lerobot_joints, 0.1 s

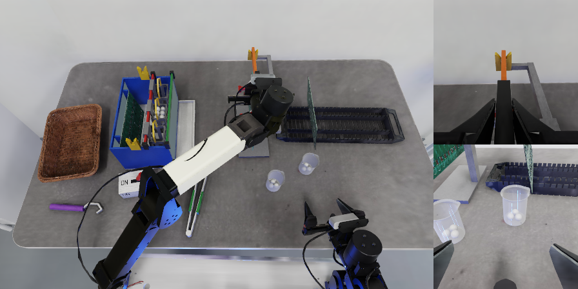R joints 2 0 2 -22 -7 1, 223 -273 103, 92 18 -36, 16 -98 -7, 92. L joints -49 136 132 -18 -50 -15, 515 -79 275, 96 5 -28, 5 -100 -2, 14. Camera -7 5 870, 47 4 -88, 4 -100 -2
{"right_j1.pos": 2.3, "right_j2.pos": 0.0, "right_j3.pos": 1.9, "right_j4.pos": -22.0, "right_j5.pos": -7.2, "right_j6.pos": 1.4, "right_grip.pos": 100, "left_j1.pos": -48.7, "left_j2.pos": 135.7, "left_j3.pos": 132.2, "left_j4.pos": -18.2, "left_j5.pos": -49.9, "left_j6.pos": -15.3, "left_grip.pos": 15}

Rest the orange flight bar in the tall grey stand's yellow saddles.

{"right_j1.pos": 7.7, "right_j2.pos": 6.4, "right_j3.pos": 2.8, "right_j4.pos": -16.6, "right_j5.pos": -2.2, "right_j6.pos": 3.2, "right_grip.pos": 83, "left_j1.pos": -48.8, "left_j2.pos": 135.6, "left_j3.pos": 131.7, "left_j4.pos": -18.1, "left_j5.pos": -49.9, "left_j6.pos": -15.9, "left_grip.pos": 30}
